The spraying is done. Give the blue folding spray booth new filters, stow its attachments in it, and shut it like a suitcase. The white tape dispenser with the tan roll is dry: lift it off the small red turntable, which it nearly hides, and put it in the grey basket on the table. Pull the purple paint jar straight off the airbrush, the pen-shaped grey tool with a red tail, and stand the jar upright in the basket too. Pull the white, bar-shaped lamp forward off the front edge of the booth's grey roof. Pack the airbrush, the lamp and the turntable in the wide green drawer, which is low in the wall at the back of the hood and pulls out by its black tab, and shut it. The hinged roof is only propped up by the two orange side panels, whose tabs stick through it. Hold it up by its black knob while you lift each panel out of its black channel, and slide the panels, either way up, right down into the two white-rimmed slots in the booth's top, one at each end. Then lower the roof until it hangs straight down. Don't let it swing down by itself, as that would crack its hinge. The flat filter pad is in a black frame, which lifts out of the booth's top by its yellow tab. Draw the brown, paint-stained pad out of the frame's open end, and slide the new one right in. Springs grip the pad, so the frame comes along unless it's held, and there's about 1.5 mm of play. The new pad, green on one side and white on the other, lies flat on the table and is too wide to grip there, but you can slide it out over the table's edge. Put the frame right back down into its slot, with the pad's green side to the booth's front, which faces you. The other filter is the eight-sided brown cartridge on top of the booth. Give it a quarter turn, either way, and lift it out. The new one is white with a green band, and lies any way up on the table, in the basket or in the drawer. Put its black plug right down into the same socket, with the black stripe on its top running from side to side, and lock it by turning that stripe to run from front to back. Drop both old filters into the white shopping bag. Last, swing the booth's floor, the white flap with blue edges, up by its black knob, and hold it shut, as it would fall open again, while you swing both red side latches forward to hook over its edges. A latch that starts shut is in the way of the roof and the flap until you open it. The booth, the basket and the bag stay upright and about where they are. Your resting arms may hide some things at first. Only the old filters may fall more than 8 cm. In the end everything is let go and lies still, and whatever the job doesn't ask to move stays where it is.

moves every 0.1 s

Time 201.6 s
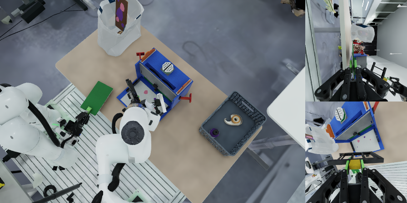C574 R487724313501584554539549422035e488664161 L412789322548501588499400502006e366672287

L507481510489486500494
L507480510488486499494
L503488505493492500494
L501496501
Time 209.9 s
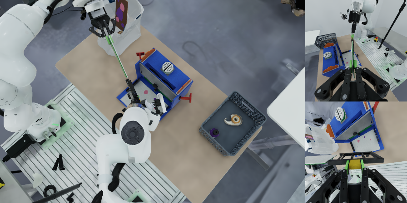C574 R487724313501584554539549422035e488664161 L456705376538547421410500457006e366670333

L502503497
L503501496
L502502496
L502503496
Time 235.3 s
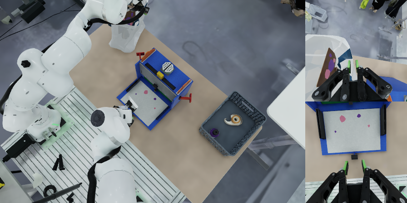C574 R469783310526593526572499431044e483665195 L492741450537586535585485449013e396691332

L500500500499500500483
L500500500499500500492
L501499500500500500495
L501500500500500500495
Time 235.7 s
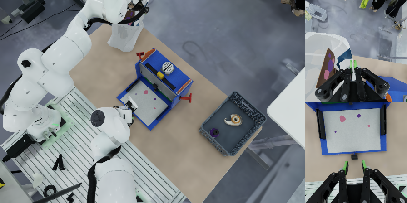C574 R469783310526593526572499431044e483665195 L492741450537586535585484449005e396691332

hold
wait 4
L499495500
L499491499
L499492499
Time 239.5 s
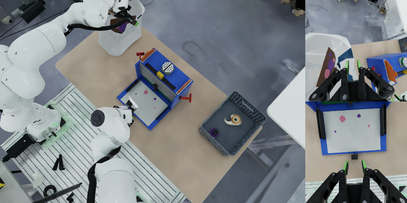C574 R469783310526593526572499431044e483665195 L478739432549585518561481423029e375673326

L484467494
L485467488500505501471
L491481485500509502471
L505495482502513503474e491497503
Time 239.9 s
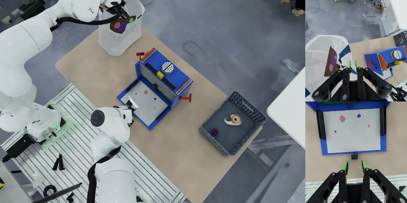C574 R469783310526593526572499431044e483665195 L474728427549586514554483417013e367669326

L510497478503517503483
L509497478502518503492
L508497479502518503500
L510497479502519502500
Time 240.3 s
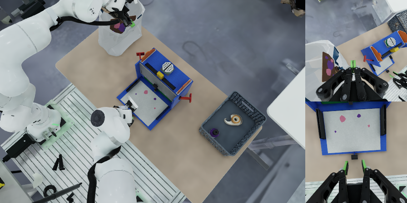C574 R469783310526593526572499431044e483665195 L477727419548588506533488406000e366669326

L510498479502518502500
L509499480502518503500
L510497478503518503500
L510498480503518503500
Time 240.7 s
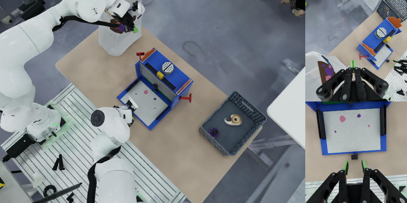C574 R469783310526593526572499431044e483665195 L482727408544590496503494400000e368670326

L509499480502518503500
L508504483502519503500
L509508484502519503500
L507515487502518503500
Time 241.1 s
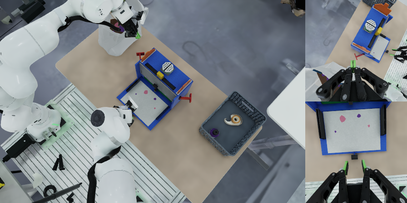C574 R469783310526593526572499431044e483665195 L485729400537592488475497403000e373672326

L506518489502518503500
L505521491502518503500
L505522491502518503500
L504514495501510501500
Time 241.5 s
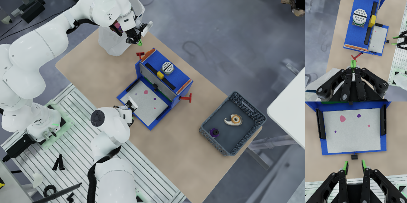C574 R469783310526593526572499431044e483665195 L487738396529594483451499413000e378675327

L503511497501508501500
L502511496501511501500
L503514494501510502500
L504510498501507501500
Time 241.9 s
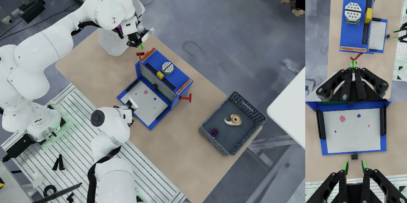C574 R469783310526593526572499431044e483665195 L488743394525595481441500419000e381676327

L501506498500506501500
L500506498500505501500
L502508498501505501500
L503507498501505501500
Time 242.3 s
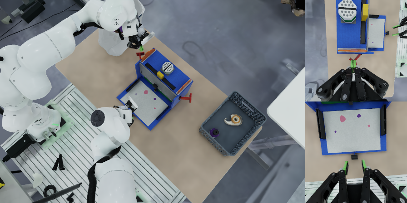C574 R469783310526593526572499431044e483665195 L488746393522595480434500425000e382678327

L502507499500505501500
L501506499500505501500
L501503499
hold
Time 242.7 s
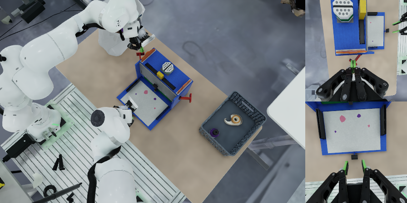C574 R469783310526593526572499431044e483666196 L489748392521596480430500428000e384679327

hold
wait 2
R503509503 L503515498
R505518505 L506529495
R505517506 L507527496
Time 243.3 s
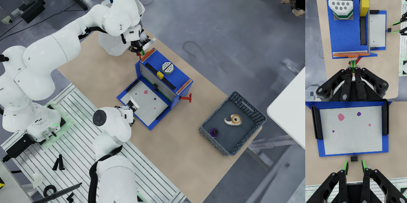C574 R470788311526593526572499431044e482667199 L490755391520596479430499428000e385680327

R505517507 L504523498
R506518507 L501523499
R504515505500500500460 L501520499
R502505503501500500460 L502507499
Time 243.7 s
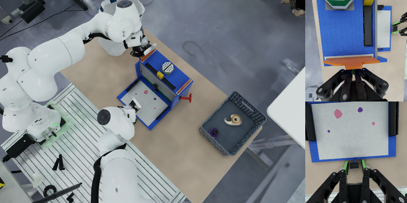C574 R472795313526593526572499431037e482668204 L491763391520596479430499428000e387681327

R499495500501500500460 L500495500
R500498498500500499468 L499498500
R500501498500500500474
R500501498500500500474
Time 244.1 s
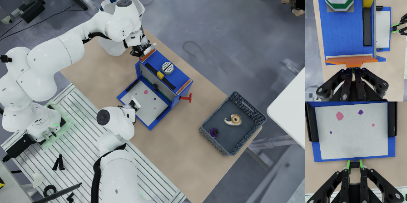C574 R472794314526593527572499431027e482668204 L491763391520596479430499428000e387681327

R500500498499500500474
R500500498
R500500498
R500500498
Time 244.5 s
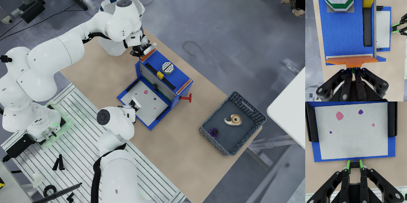C574 R472794314526593527572499431027e482668203 L491763391520596479430499428000e387681327

hold
R502486500500500499490
R503471501
R503472502
R505475503500500499490
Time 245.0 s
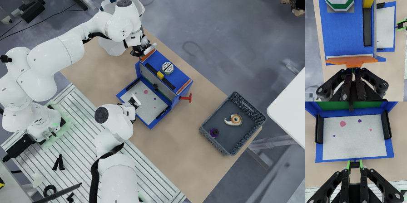C574 R473785315527592527572499431027e483666199 L491763391520596479430499428000e387681327

R506476505
R507473506501500499490
R509472508
R510475509501500499490
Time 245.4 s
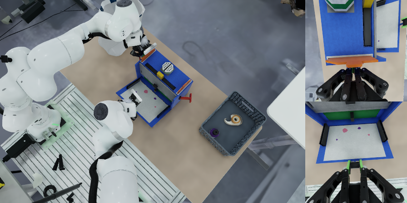C574 R475776317528592528572499431027e484665196 L491763391520596479430499428000e387681327

R510474510
R513474512
R513476513500500500490
R513477513
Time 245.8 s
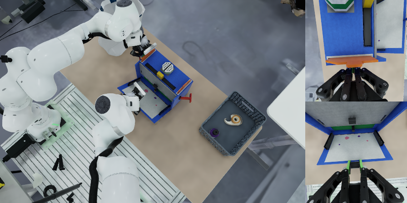C574 R481764322529591529572499431027e484665194 L491763391520596479430499428000e387681327

R515480515501500499490
R516480517
R516481517
R517484518501500499490
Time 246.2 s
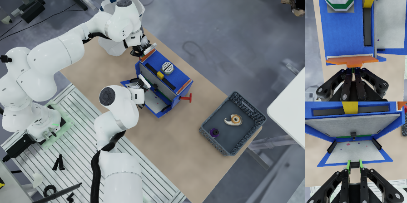C574 R487756329530591530572499431027e485666197 L491763391520596479430499428000e387681327

R519484520
R519485520
R520488521501500500490
R521490522
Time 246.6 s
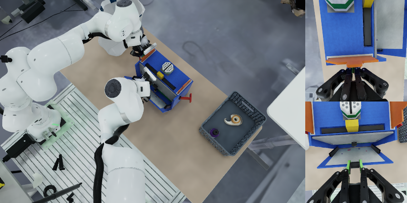C574 R494751336531590531572499431027e486667201 L491763391520596479430499428000e387681327

R519491521501500499490
R519494521
R519495521501500499490
R520497521 L489500501
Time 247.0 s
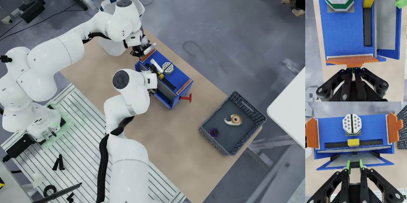C574 R502748345532589532572499431027e486669207 L490763391520596479430499428000e386680326

R515499517 L479500502
R511500512 L473500498
R512500513501500500490 L476500493
R508500509 L481501486500500499500
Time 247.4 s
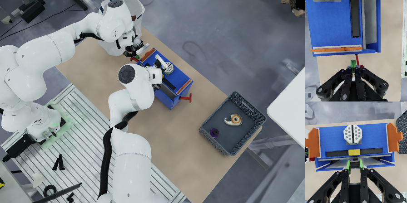C574 R507748349533589533572499431027e487671211 L481762389521595479430500429000e379675325

R503500504 L484501484499499499500
L489501489
L496500490499500499500
L499500488498500498500
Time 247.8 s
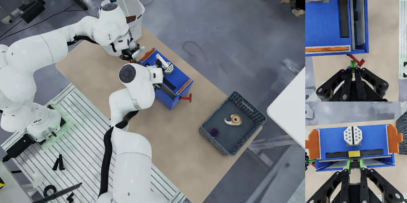C574 R507748350533589533572499431027e487672211 L477763384523595477430499428000e373671324

L498500486498500497500
L498500490
L500500492499500499500
L502500492
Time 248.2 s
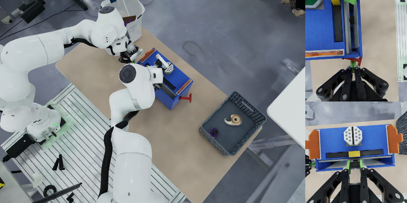C574 R507748350533589533572499431027e487672211 L477763380525593475430500428000e369669323

L503500492499500499500
L503499492499500498500
L502499494
L501500496
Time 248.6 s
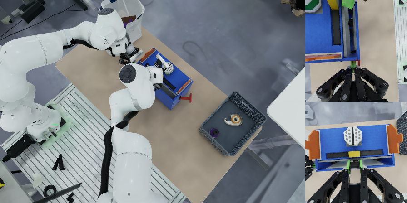C574 R507748350532589533572500431027e487672211 L477763378527593474430500428000e368669323

L502500498
L502500498
L502500498
L502500498
L502500498
L501500499
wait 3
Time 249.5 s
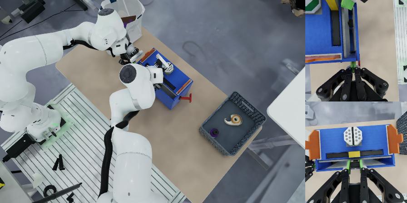C574 R507748350532588533572500431027e487672211 L477763377527593474430500428000e368669323

R499500500499500500520
R499500500499500500520
R499500500500500499520
R502499500500500499512
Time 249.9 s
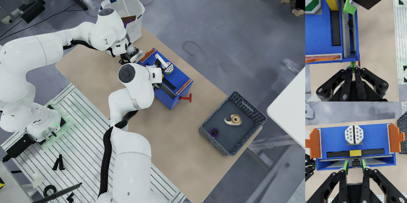C574 R506748350532589533572499431045e487672212 L478763377527593474430500428000e368669323

R504500500
R502500500
hold
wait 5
R494484494500498500500 L495490508
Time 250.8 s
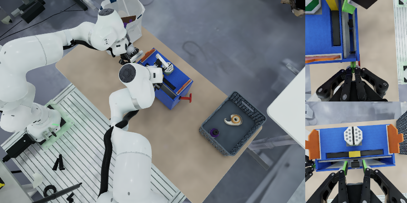C574 R507747350533589533573499431047e487671211 L478762377527593474430500428000e367669323

R489468488 L490480515
R490468488499494500460 L483470517
R496482494498490500460 L480469513
R501493501498489501460 L482470510
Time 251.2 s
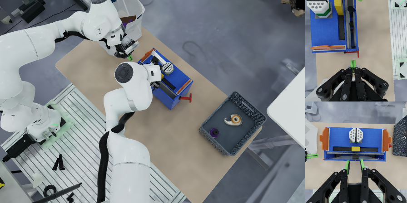C574 R504737347529589535580498440030e487669206 L473750382528592474430501428000e362667325

R501494500500493501466 L488483507
R500492498500493500475 L485483506499500501540
R502494497498490500484 L481478505500500501540
R504493499498488501493 L475468507500500501540
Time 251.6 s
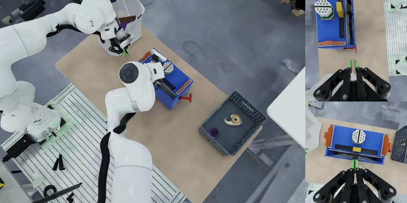C574 R504734347524590537587497451000e488668204 L467741384528592473430500428015e357666325

R504494499499492501500 L482480504500500501537
R507497497499492500500 L484485503500500501529
R511497496499488500500 L481481503500500501521
R514496496499488501500 L477475503500500500513
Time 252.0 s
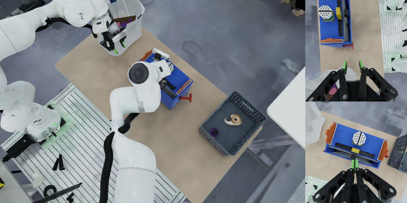C574 R508732346518591538594496465000e489668203 L461731385528592473430500428046e350664326

R520498494499486501500 L484488503500500501505
R524501492498483500500 L496503501
R532500491498482501500 L500506501
R532499491498482501500 L499500503
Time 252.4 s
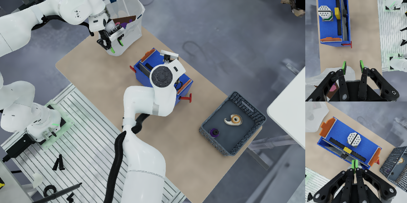C574 R518732343510592539599495486000e492667202 L459730385526593473430499429049e348664326

R529500492497482501500 L496499503
R530500493497482500500 L497501502
R530500493498482500500 L498501501
R530499492498482501500
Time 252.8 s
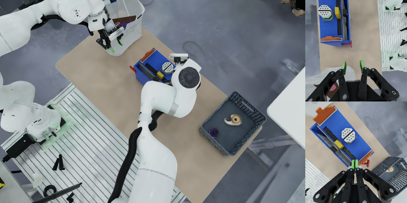C574 R533732339498593536598495518000e496669204 L458730386527593473430499428049e348664326

R530499492497481501500
R531499493497481501500
R526505495498482501500
R522510495498483501500
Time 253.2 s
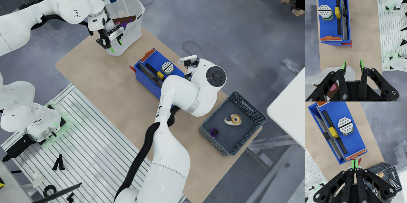C574 R545733336488595530589497545000e501672209 L458730386527593473430499428049e348664326

R514519497498482500500
R509525498497482500500
R504532499498484500500
R502533500498485500500
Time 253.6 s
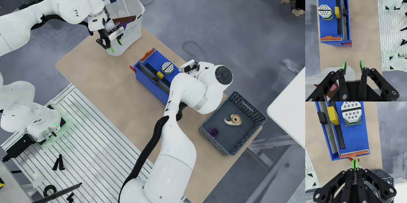C574 R548745335481596522575500567000e505676214 L458730386527593473430499428049e348664326

R500523500499490500500
R500523501499495500500
R501528500500497500500
R501523500
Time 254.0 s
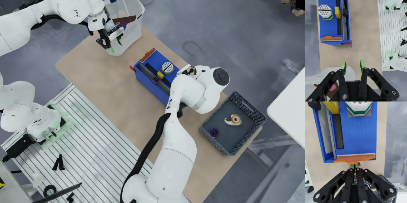C574 R548756335479596519569501573000e506678217 L458730386527593473430499428049e348664326

R502521500
R500520500
R502519489
R505508480
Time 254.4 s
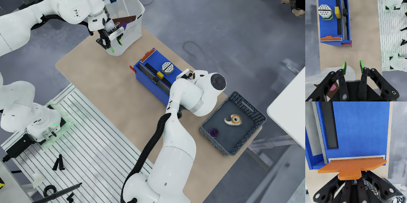C574 R549764333479596519569501573000e506678217 L458730386527593473430499428049e348664326

R500495473
R494497472
R486503478501500501500
R484502483
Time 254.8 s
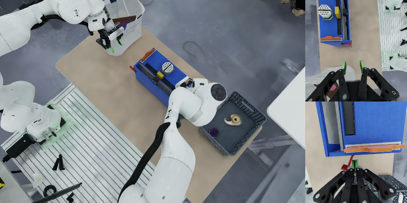C574 R546763323478596519569501573000e503672209 L458730386527593473430499428049e348664326

R489500490
R489500495502500501500
R488501497503500502500
R486501496503500503500
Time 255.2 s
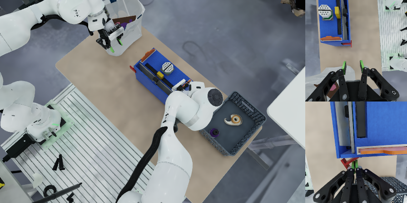C574 R541763321476594522568501573000e501670205 L458730386527593473430499428049e348664326

R489500496
R492500499502500501500
R492500501
R492500500501501501500
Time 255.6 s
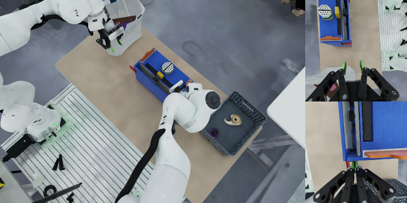C574 R537763321474594524568500573000e500669203 L458730386527593473430499428049e348664326

R492500500501501501500
R493500501
R496500500
R496500501
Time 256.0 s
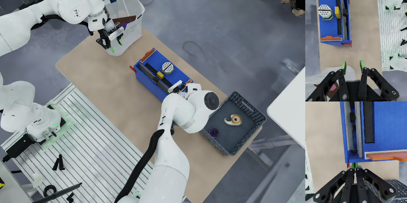C574 R536763321474593525569500573000e500669202 L458730386527593473430499428049e348664326

R496500501
R496500501
R496500501
R496500501
R496500501
R496500501
R496500501
R496500501
R503491496501500501500
R510481491
R516463482
R517454477
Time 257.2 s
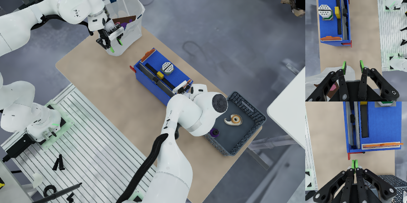C574 R540752316473593526569500573000e499667198 L458730386527593473430499428049e348664326

R511452473500500500540
R508456470499500501540
R506462469499500500540
R504464471500500500537
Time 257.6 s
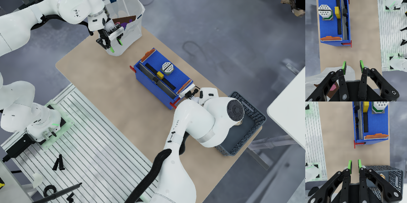C574 R544733305472592526568500573024e497664188 L458730386527593473430499428049e348664326

R501481483500500500528
R501497494499500500520
R502507502499500499511
R501503501
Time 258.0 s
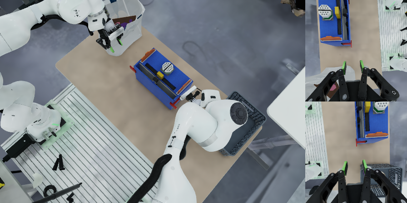C574 R544731302472593525568501573049e496664186 L458730386527593473430499428049e348664326

R500498499
R500499498
hold
hold
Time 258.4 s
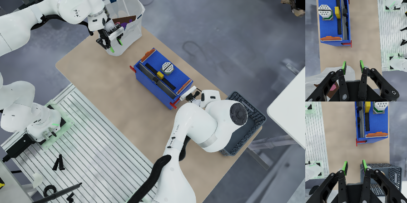C574 R544730302472593525568501573048e496664185 L458730386527593473430499428049e348664326

hold
hold
hold
hold
